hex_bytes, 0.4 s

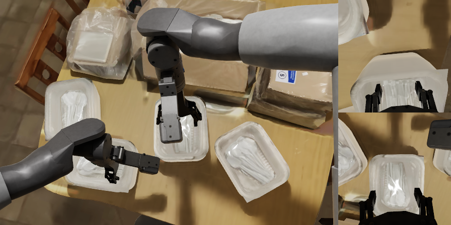R -37 734 220, 6 94 -33, -100 4 -7, 72. L -219 856 135, 0 100 -2, -16 -2 -99, 63. Camera 916, -8 94 32, 100 9 0

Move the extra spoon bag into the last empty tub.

80080080080080080000380081A55680980D804000
